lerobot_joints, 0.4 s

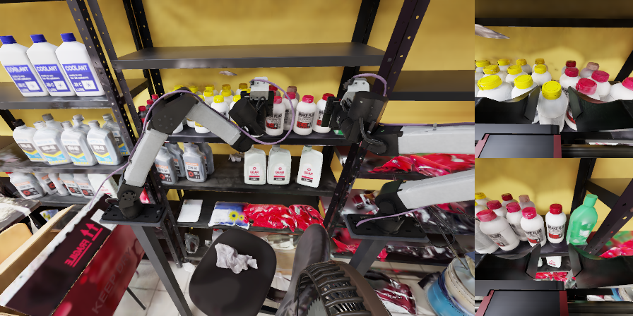R joints 50 48 25 25 52 -1, 276 -279 133, 100 -4 2, -4 -100 -1, 62. L joints -65 126 81 82 -60 33, 365 -5 150, 95 1 30, 1 -100 1, 64. Camera -416 -8 443, 80 9 -59, 9 -100 -3
{"right_j1.pos": 50.2, "right_j2.pos": 47.7, "right_j3.pos": 25.2, "right_j4.pos": 24.7, "right_j5.pos": 52.3, "right_j6.pos": -1.1, "right_grip.pos": 71, "left_j1.pos": -64.7, "left_j2.pos": 126.4, "left_j3.pos": 81.4, "left_j4.pos": 82.3, "left_j5.pos": -60.1, "left_j6.pos": 33.2, "left_grip.pos": 73}

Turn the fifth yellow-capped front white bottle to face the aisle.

{"right_j1.pos": 50.2, "right_j2.pos": 47.7, "right_j3.pos": 25.2, "right_j4.pos": 24.7, "right_j5.pos": 52.3, "right_j6.pos": -1.1, "right_grip.pos": 72, "left_j1.pos": -64.7, "left_j2.pos": 126.0, "left_j3.pos": 81.3, "left_j4.pos": 82.3, "left_j5.pos": -60.4, "left_j6.pos": 33.2, "left_grip.pos": 74}
